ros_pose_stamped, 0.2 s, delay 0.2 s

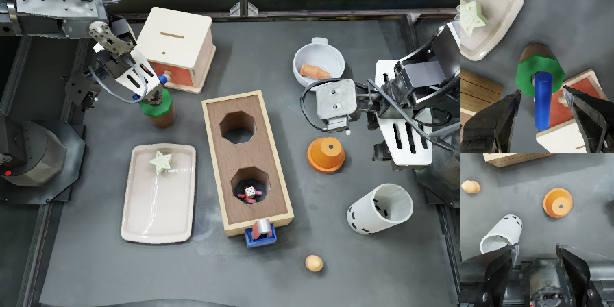R -41 -208 223, 1 1 -100, 100 0 1, 44. L 117 199 122, 4 -4 -100, 71 70 0, 49. Camera -249 1 696, 37 4 -93, 2 -100 -4
right_pose: {position: {x: -0.0407, y: -0.2077, z: 0.2227}, orientation: {x: -0.707, y: -0.707, z: -0.008, w: 0.001}}
right_gripper: {position: 0.0443}
left_pose: {position: {x: 0.1171, y: 0.1994, z: 0.1224}, orientation: {x: 0.384, y: 0.923, z: -0.009, w: 0.026}}
left_gripper: {position: 0.0490}

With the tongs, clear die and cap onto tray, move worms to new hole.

right_pose: {position: {x: -0.0405, y: -0.2075, z: 0.2225}, orientation: {x: -0.707, y: -0.707, z: -0.009, w: 0.000}}
right_gripper: {position: 0.0444}
left_pose: {position: {x: 0.0981, y: 0.1846, z: 0.2071}, orientation: {x: 0.365, y: 0.931, z: -0.017, w: 0.020}}
left_gripper: {position: 0.0501}
